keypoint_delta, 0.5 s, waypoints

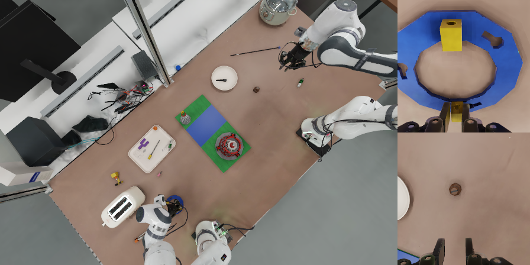R 469 833 473, -10 99 -11, 92 5 -40, 25. L -136 1156 -363, 46 87 -19, 39 0 92, 14. Camera 1181, 0 99 14, 100 0 0

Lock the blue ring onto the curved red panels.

R501501500503500498495499502 L504460505496500487508500513
